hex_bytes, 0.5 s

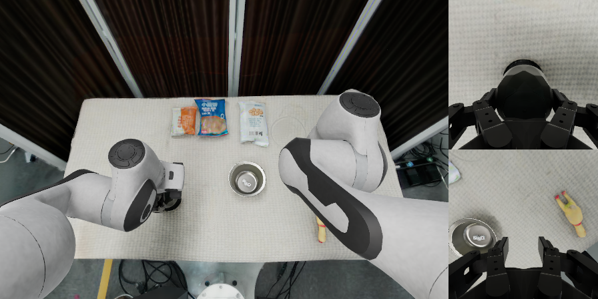R 226 699 231, -4 100 -7, 77 -2 -63, 41. L -180 780 199, 1 100 2, -1 2 -100, 68. Camera 882, 1 91 41, 100 -1 0

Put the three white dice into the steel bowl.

8057FD7FE8008008008628047FF8BA800800800AC5
